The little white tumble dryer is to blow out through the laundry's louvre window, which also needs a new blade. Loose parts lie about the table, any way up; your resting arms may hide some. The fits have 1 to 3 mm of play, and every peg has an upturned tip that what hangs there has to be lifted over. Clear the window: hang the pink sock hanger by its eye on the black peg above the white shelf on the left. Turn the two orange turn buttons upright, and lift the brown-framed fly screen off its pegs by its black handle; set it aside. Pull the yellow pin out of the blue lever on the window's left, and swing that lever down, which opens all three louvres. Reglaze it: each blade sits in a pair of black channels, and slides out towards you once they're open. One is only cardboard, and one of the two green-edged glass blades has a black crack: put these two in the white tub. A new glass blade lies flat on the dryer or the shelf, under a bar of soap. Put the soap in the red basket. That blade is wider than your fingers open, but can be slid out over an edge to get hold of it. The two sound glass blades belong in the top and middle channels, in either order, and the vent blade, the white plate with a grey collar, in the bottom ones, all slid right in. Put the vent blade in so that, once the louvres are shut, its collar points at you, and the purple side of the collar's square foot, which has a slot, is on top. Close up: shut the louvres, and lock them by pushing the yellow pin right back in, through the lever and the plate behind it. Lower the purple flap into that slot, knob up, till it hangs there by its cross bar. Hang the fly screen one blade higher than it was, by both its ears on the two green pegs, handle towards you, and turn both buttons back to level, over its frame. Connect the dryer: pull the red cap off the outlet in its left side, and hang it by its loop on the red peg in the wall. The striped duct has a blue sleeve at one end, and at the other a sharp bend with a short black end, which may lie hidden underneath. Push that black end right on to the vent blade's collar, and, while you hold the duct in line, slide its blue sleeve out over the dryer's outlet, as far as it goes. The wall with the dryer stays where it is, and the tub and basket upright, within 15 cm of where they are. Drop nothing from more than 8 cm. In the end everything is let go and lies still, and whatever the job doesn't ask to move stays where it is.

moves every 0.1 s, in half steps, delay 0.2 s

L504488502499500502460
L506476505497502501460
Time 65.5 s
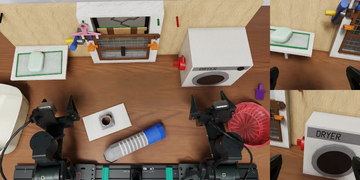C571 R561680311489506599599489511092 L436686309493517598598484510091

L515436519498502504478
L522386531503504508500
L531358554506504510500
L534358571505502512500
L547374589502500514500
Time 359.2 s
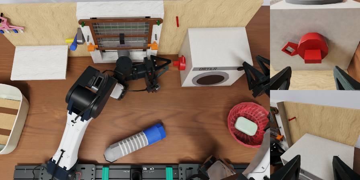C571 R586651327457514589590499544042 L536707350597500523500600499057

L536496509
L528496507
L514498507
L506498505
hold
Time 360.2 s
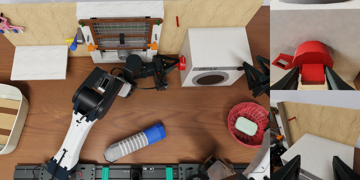C571 R586651327457514589590499544042 L544706352597500523500600499031

L500500500500500500475
L500500500500500500475
hold
L494498499
L487498498
L478498500
L470500498
L462500494
L455500495
L458500494
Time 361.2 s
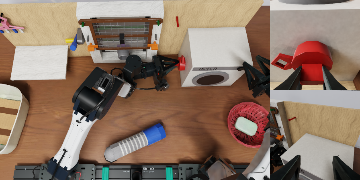C571 R586651327457514589590499544042 L543707351597500524500600500026

L458500494
L464498495
L474496494
L485486495
L487482495
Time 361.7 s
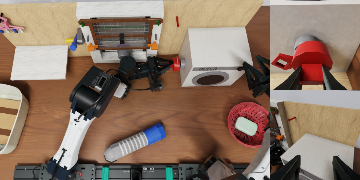C571 R586651327457514589590499544042 L538709352597501524499600499026

L487482495
L487482495
L487480498
L491476500
L496476503
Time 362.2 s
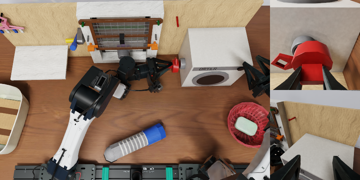C571 R586651327457514589590499544042 L537710351597502523499600497026

L500484500
L500494500
hold
hold
hold
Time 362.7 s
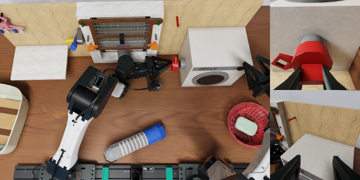C571 R586651327457514589590499544042 L536706351597500523500600499026

L496488496496494500490
L490474488493488501490
L482446473482472504490
L478422464473456504490
L481422459464436509490
L485436459457420514490
L486464475458408521490
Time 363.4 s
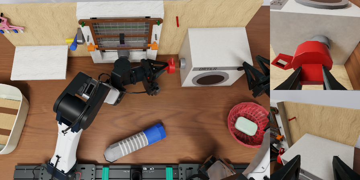C571 R586651327457514589590499544042 L531699344593510535494599487026

L480474495465398525490
L483464512483392525490
L488438523499390524490
L502390537522392518490
L504360540538392513490
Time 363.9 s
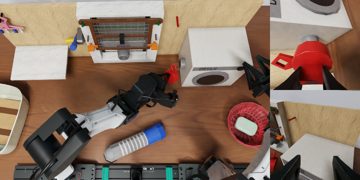C571 R586651327457514589590499544042 L532696332560546566483588455025

L508372551545402505490
L504416554543412504490
L493466566534430504490
L492488574528446503490
L492498563517464502490
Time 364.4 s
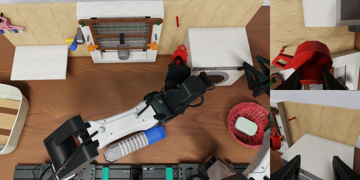C571 R586651327457514589590499544042 L537672339513533594497594467025

L493504553510478503490
L495508536505486503490
L503512520504492504490
L510516512503494504490
L511518510502494505490
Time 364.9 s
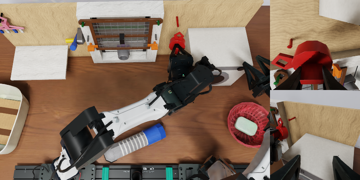C571 R586651327457514589590499544042 L535670348497524597502597476025

L509520509502494505490
L509520509500494504490
L506518505
L505508503
hold
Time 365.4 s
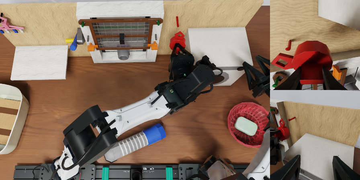C571 R586651327457514589590499544042 L536671349496524597501597476025

hold
hold
L501504498
L501504498
hold
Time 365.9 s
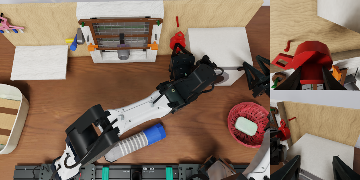C571 R586651327457514589590499544042 L536671350494523597500597477025

hold
L500502509
L499502515
L500500522
L497498532501502498490
L495498536
L499496533
L503498521
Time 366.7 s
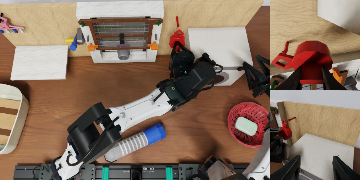C571 R586651327457514589590499544042 L536672353493523597502597477026

L505496512500506500490
L505496507500506500490
L504496506
L504496506
L504496506
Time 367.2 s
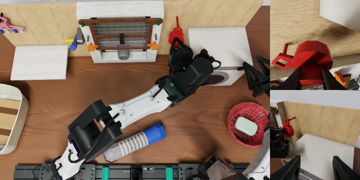C571 R586651327457514589590499544042 L536672355493523597502597477026

L502496505
L501498503
hold
hold
hold
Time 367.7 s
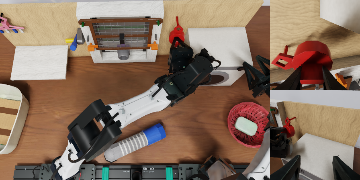C571 R586651327457514589590499544042 L536672356495523597501597477026

hold
L498498504
L495496509
L496496507
L497496505
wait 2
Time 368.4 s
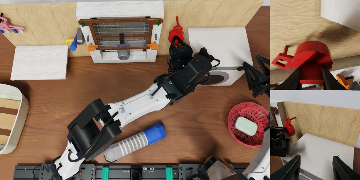C571 R586651327457514589590499544042 L536672357495523597501597477026

hold
L501498507
L500498513
L500500522
L500504527
L500506527
L499504524
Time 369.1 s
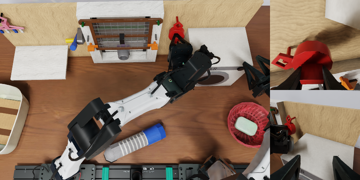C571 R586651327457514589590499544042 L536671359495523597502597477026

L500504513
L499504506
L499506502
L499504502
L499506502
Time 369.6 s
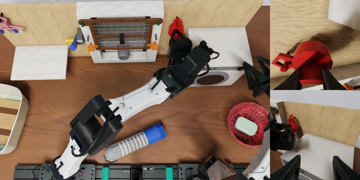C571 R586651327457514589590499544042 L536671363495523597502597477026

L499506502
L499506502
L499504502
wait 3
L500506500
L500510500
L500512500
L500514500
L499510497
L499510497
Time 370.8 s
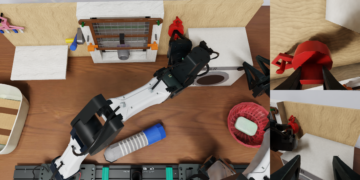C571 R586651327457514589590499544042 L536672363495523597501597477026

L499510497
L496510498
L496510498
L497510496
L497512496
L497512496
L497510496
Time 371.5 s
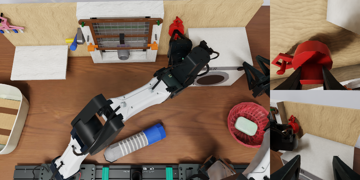C571 R586651327457514589590499544042 L536672363495523597502597477026

L498508499
hold
hold
L498502499500500500526
L501500498500500500526
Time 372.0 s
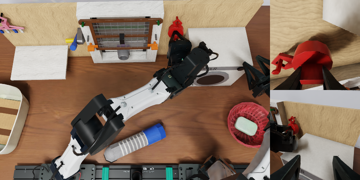C571 R586651327457514589590499544042 L536673363495523597501597477026

L500500500500500500521
hold
hold
hold
hold
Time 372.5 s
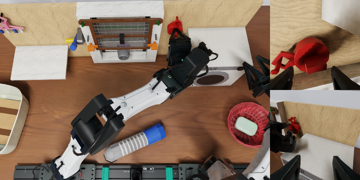C571 R586651327457514589590499544042 L536673363495523597501597477051

L502494483500500500531
L501492467500500500531
L500484437498500499514
L502462411
L500460394495508493500
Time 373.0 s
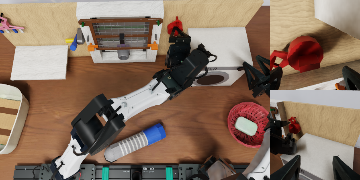C571 R586651327457514589590499544042 L535675362494525597500597475081

L493464394491514487500
L467478393479520476500
L451488388465524467500
L441496378454522454500
L442500372448518442500
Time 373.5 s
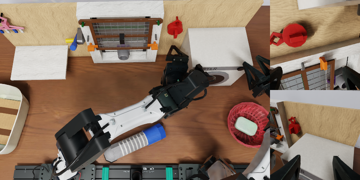C571 R586651327457514589590499544042 L530677342499536593494593464081

L438514370443508440500
L438526370440502442500
L436532369437494443500
L435532366435488447500
L434530365434480449500
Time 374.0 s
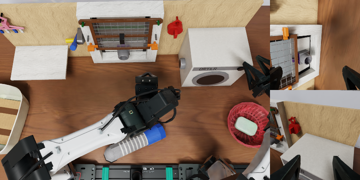C571 R586651327457514589590499544042 L511683318513565574509574433081

L435530366434476453500
L437532363434474458500
L439532359433472459500
L448530364438476464500
L457528368442482468500
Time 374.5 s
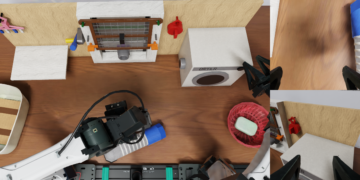C571 R586651327457514589590499544042 L492692292520587545533537413081

L477534390455492475500
L492540409463500479500
L503538441475502487500
L510530467483500489500
L512512481491500491500
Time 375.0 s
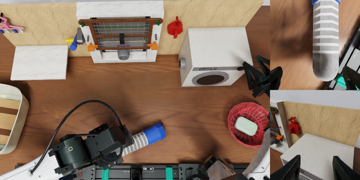C571 R586651327457514589590499544042 L484700271529593521543507410081

L505504485494500495500
L506498488496502496500
L505498489496502494500
L505498489496502494500
L505498489
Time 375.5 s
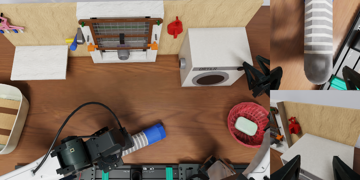C571 R586651327457514589590499544042 L484702269531594517544502410081

L505496491
L503496495
hold
hold
hold
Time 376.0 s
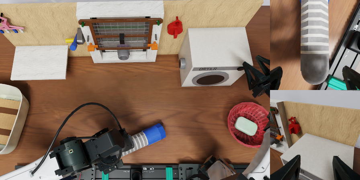C571 R586651327457514589590499544042 L485702268533593516543500410081

hold
L506510501
L515520501
L516532504
L512544504499500506500
L508544506499500506500
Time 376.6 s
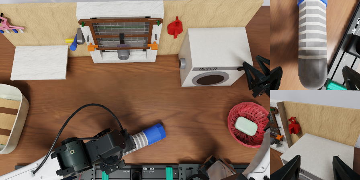C571 R586651327457514589590499544042 L487703268536592516542499409081

L505542507499500506500
L505536507
L504536506
L504534506
L504534506
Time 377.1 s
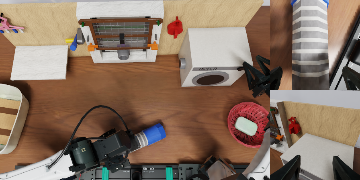C571 R586651327457514589590499544042 L490711269536592515542499409081

L502532505
L500528504
L496520503
L496512503
L496508503
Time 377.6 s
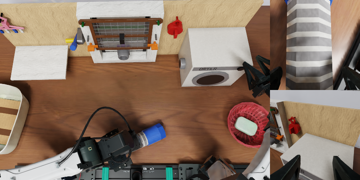C571 R586651327457514589590499544042 L492717270535592515542499409081

L496506503
L496506503
L496506503
L496504503
L498502504
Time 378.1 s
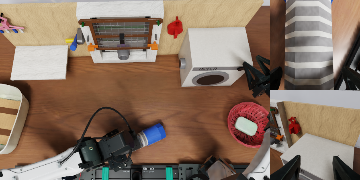C571 R586651327457514589590499544042 L492717270535593515542499409081

L498500504
hold
hold
L499500502502500501460
L499498502500500500460
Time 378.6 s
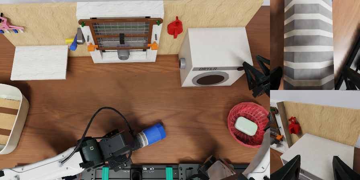C571 R586651327457514589590499544042 L492718270534593514542499409081

L499498502500500500460
L500498500500500500460
L500498500500502500460
L500498500500500500460
R493506501496500498540 L498490499498500504490
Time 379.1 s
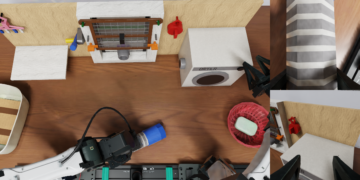C571 R586651327457514589590499544042 L492718270534593515542499409052

R486512502490500497540 L496478498498500508490
R456528498477498488523 L496452507501506516490
R429536493470494476500 L498432517504510522490
R404544481467482459500 L511442553529526517490
R398552471467476450500 L526456585554542505490
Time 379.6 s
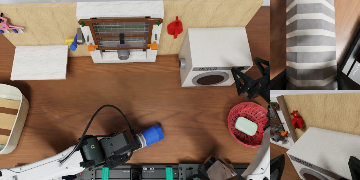C571 R581657326455524586589511544085 L489714269525596511541500409052

R400562458469466442500 L523464615577552508490
R404566451473460439500 L510466626588558517490
R406570446478450437500 L489468620591552533490
R409574445482442435500 L471470611589546545490
R409578449489434434500 L466464593578536544490
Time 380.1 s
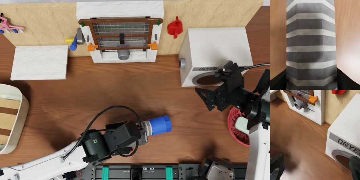C571 R557669317446556563579508561086 L494708283528590534520530407052

R408582456493426434500 L464460580566526542490
R411588468499422436500 L469464556550516534490
R411592477503420441500 L477466542537510523490
R426580492506428454500 L484472528525504513490
R439566501507438463500 L488476519515500505490
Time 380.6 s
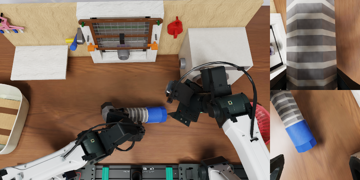C571 R531687304452584523532492594086 L490705299521572566484569429052

R459540506510454476500 L495478513512496499490
R469522509510466485500 L496480512509496496490
R482508509508480493500 L496480512509494496490
R488502510506488496500 L497482510507496495490
R492498507504492500500 L498484508507496495490
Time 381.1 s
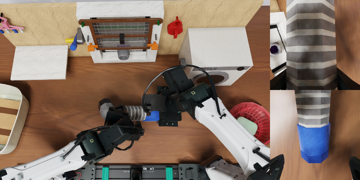C571 R521699302464593509496489599086 L488704301519570569478572434052

R490496506504494500500 L499490506504496496490
R490496506504494500500 L498496504
R490496506
R494498504
hold
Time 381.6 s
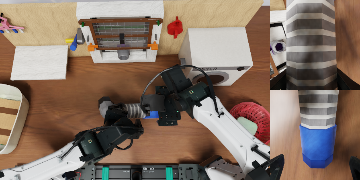C571 R521699303465593509493487599086 L488702302519567572480574436052

hold
hold
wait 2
R493508501
R487516500
R485526499
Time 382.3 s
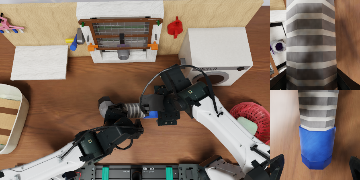C571 R520699303464593510491486599086 L488702303519567572481574436052

R489536495
R496544491492504498500
R501550485490506497500
R502550483490506497500
R500548482490506497500
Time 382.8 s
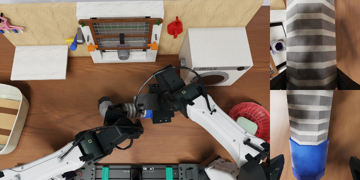C571 R515701306462592513489482598086 L488702303519567572481574436052

R502548483489506495500
R502548483489506495500
R504544484491506495500
R505542485491506495500
R509534482491504495500
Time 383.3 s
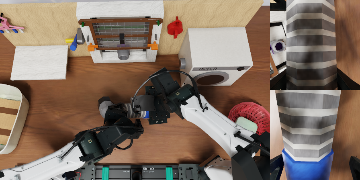C571 R513707306462592512490482598086 L488702303519567572481574436052

R512528481491504495500
R514522482491504495500
R513520484493504496500
R513520484493504496500
R513518484493504496500
R509514487493504496500
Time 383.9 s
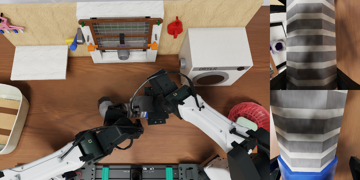C571 R512710306463592512490483598086 L488702303519567572481574436052

R506508492
R505506494
R504504496
R502502496
hold
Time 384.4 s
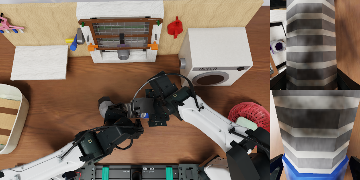C571 R513712305464593510491486599086 L488702303519567572481574436052

hold
R500500500500500500460
R500500500500500500460
R500500500500500500460
R500500500500500500460
